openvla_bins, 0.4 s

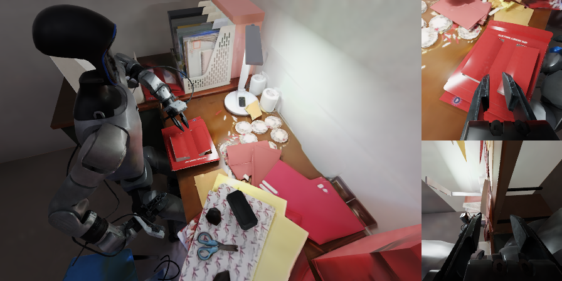R -162 205 647, 67 -54 51, -9 62 78, 47. L -108 -53 765, 52 82 22, -71 56 -42, 19. Camera 647, 0 -60 -80

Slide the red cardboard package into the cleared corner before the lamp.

128 128 128 128 128 128 141 128 129 130 128 128 128 55
